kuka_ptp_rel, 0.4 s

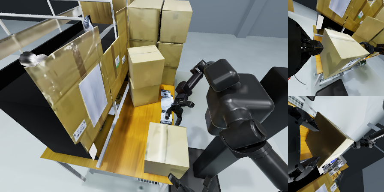R joints 8 -64 40 -129 20 -12 10, 247 -2 191, 31 90 -31, 71 0 71, 103. L joints 55 36 46 -110 -6 -52 -49, 242 342 216, 56 -63 -54, -70 0 -72, 0. Camera 361 552 1041, 11 -69 -72, -99 -16 1

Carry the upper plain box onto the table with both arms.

R: PTP_REL {A1 1.85, A2 -0.48, A3 -2.00, A4 -0.30, A5 -0.17, A6 -0.70, A7 0.10}
L: PTP_REL {A1 0.40, A2 -0.02, A3 0.43, A4 -0.04, A5 0.38, A6 -0.22, A7 -0.13}
